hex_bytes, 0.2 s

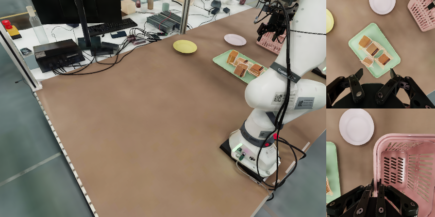R 906 625 1331, 0 100 0, 77 1 64, 18. L 659 528 1034, 2 100 4, 100 -2 7, 88. Camera 766, 6 76 65, 100 -8 0

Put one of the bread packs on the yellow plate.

800800800800800800FFF7E985492079B8BF9B9012
